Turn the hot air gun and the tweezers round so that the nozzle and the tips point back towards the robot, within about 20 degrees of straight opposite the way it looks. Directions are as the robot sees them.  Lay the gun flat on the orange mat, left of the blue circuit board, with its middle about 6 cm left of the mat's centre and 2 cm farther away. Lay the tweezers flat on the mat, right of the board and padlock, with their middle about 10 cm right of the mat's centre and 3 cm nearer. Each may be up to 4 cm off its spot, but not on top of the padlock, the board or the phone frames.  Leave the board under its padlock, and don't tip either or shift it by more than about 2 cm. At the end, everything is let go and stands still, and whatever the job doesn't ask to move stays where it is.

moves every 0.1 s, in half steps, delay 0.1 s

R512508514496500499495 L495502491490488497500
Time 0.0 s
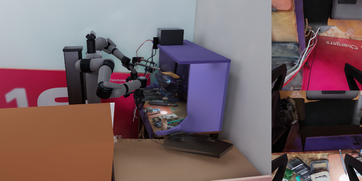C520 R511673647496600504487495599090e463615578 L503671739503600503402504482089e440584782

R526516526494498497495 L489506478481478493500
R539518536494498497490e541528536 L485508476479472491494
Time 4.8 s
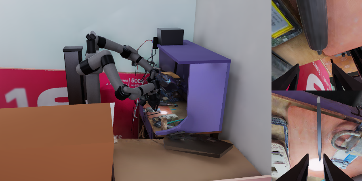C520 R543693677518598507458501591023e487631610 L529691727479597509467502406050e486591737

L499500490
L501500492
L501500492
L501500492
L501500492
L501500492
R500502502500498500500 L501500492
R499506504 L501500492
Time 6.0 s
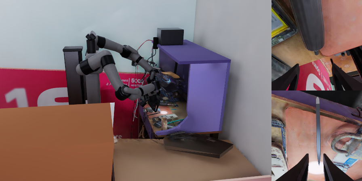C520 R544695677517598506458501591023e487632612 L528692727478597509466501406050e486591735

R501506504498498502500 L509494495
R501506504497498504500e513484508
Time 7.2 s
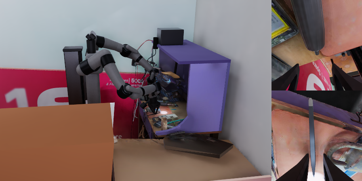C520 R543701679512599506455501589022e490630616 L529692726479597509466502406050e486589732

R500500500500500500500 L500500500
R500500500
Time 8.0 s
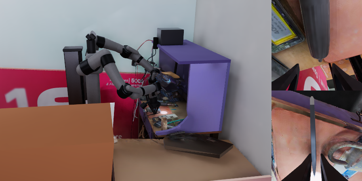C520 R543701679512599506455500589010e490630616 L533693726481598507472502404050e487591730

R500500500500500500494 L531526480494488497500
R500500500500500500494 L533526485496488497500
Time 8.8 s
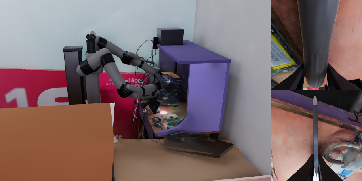C520 R543701681512599507454500589006e490629616 L541699723485599503481500402033e489600718

R501502496 L497502495498500500467
R498492486499506504494 L486498498500508500490
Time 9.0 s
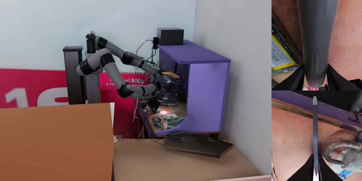C520 R543701681512599507454499589006e490629616 L541699722485599503480500402033e489600718

R495484477497512506494 L482494501502516498490e494472552
R494484471495512505494 L481492507505518497490
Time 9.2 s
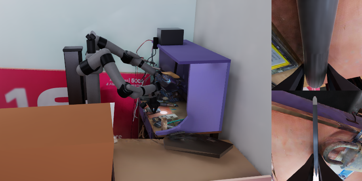C520 R541701679509599506458498591006e490628614 L539699721486599503474499403033e488598722

R501480478497508504494 L488492514505514497490
R502480488500506502494 L493490517505510497490
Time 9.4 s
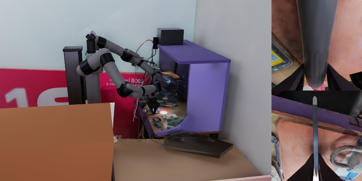C520 R541700676507600505461498592006e490627613 L537699720486599504470500405033e488596725

R505484497 L502492514505504497490
R501488494498502500494 L500492512502504498490
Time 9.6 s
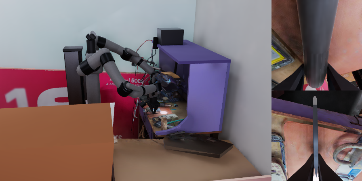C520 R541699675506600505463498593006e490625612 L537698721487599505467501406033e488594727

R499486496 L499494508502506498490
R503482496500502500494 L497494510503506496490
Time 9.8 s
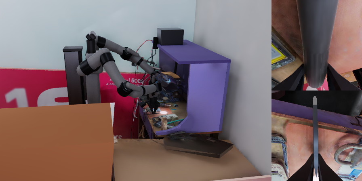C520 R541699674505600504464498593006e490625611 L537698721488599506466501406033e488594728

R503482496500504500494 L497494508503506496490
R502482498 L496492512504506499490
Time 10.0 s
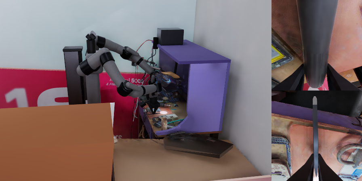C520 R541698674504600504466497594006e490624610 L535697721488599506463501407033e487592729

R501486496500502500494 L500492512504504499490
R500488502 L503496508
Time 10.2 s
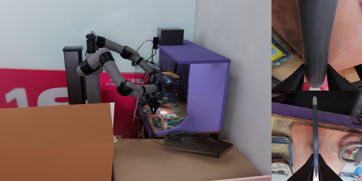C520 R541698672503600504468497595006e490623610 L535697721488599507461502408033e487591729

R503486508 L503498508
R503488507 L503498508
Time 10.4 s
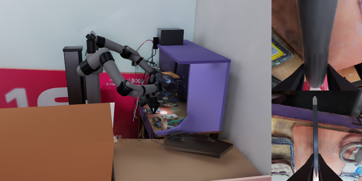C520 R540698672503600504468497595006e490623610 L535697721489599507461502408033e487591730

R501490506 L503498508
R501490506 L503498508
R501490508 L503498508
R501490506 L503498507
R501490506 L503498507
R501490506 L501498506
R501490506 L501498506
R501490506 L503498507
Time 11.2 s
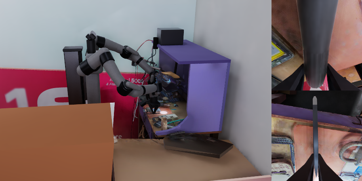C520 R541698672503600504468497595006e490623610 L535697722489599507461502408033e487591730

R501490508 L503498507
R501492506 L501498504
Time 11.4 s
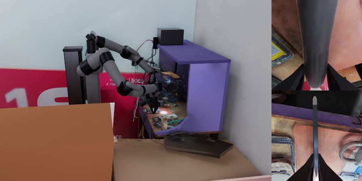C520 R541697672504600504468497595006e490623610 L535697722489599507461502408033e487591730

R499496504 L501498504
R499496504 L503498507
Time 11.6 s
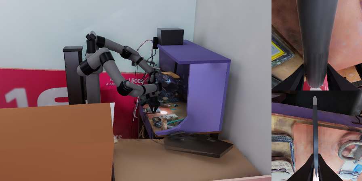C520 R541697673504600504468497595006e490623610 L535697722489599507461502408033e487591730

R499496504 L503498505
R499498504 L503498505
R499498504 L501498504
R499498504 L501498504
R499498504 L503498505
R499498504 L503498505
L503498505
L501498504
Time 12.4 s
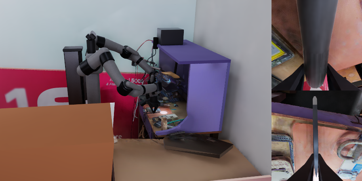C520 R541696673504600504467497594006e490623610 L535697722489599507461502408033e487591730

L501498504
L503498505
R495482479497512508494 L505496505501516496490
R490464456495524518494 L505492505501530496490
R501458441495532519494 L504490503498536498490
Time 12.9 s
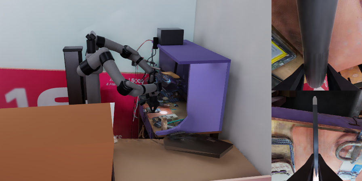C520 R538695672499600504472496596006e490621608 L535697722491599508455503411033e487590730

R509464441493536517494 L508488503499536496490
R506482446491540519494 L507488505499536496490
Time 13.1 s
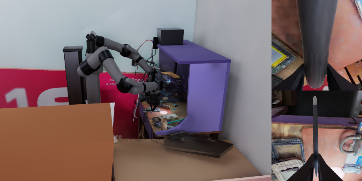C520 R539688667492600504485495599006e490615605 L536696722494599509441503420033e486587730

R504492446491542519494 L505488505498536498490
R507494451492542515494 L508488503498536498490
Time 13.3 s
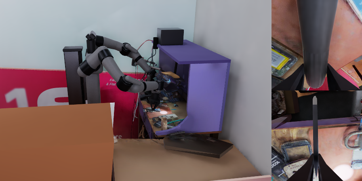C520 R538687664486599503499497600006e490612603 L536695722496600509431503428033e485584731

R509494453492542513494 L506490503498536498490
R508496457494542515495e498468488 L506490503498536498490
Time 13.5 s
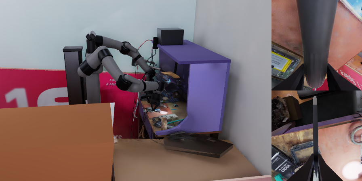C520 R539686660482598503513500599006e489610601 L537694722498600509422504438033e485582731

R508496461496540516495e499466492 L506490503498536498490e491484519
R516494460496542514495 L508490503498536498490e493488521
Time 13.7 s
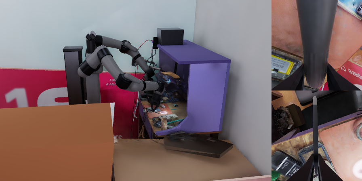C520 R537686658476597503525503597006e489608600 L537694723500600509414504449033e484580732

R518494460496544512495 L508492499496534499490
R514498460498544514495 L508492497498536500490
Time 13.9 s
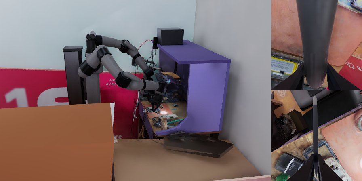C520 R539684656473596507538504592006e489606599 L538693722501600507409504460033e483579733

R510500457498542516495 L510490499498536500490
R512500459498542514495e495478491 L508492497498536500490
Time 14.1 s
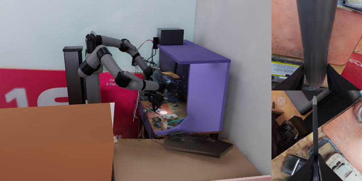C520 R539684654470595510547505588006e488605599 L539693722502600506405504469033e483578733

R512502461498544514495e495478493 L510492499498536500490e493496519
R515498464500544512495 L508494499500536500490e495500523
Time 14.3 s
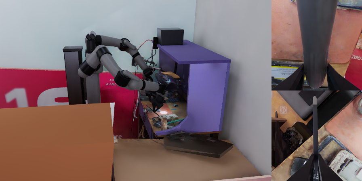C520 R539684651466593513558509581006e488604598 L540692721503600506402504482033e483577734

R517498466501544510495 L510494498498532500490
R517500468501546510495 L509496493498534502490
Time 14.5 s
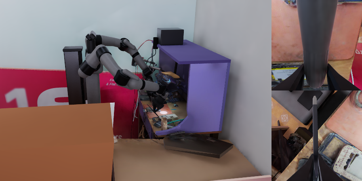C520 R540683650464591519568512572006e487602597 L541692721504600505400505495033e482577736

R514500472501546510495 L509496491498536500490
R509502477501544508495 L514496500500536500490
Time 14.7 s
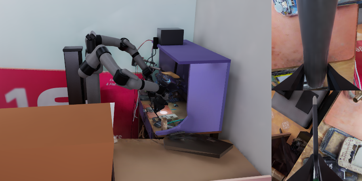C520 R541683647464590526580516558006e486601595 L541692720504600502401504510033e482577736

R507502479501542508495 L516494498500534500490e498506514
R504500488503540508495 L516494498502534500490e500508516
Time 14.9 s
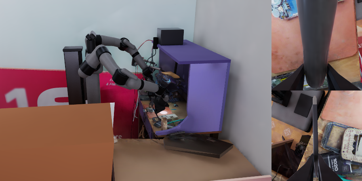C520 R542683645465588531587519545006e485600594 L543691720505600503403504524033e482577737

R505500497503540508495 L512498490498534500490
R502504498503540508495 L509502495500534502490
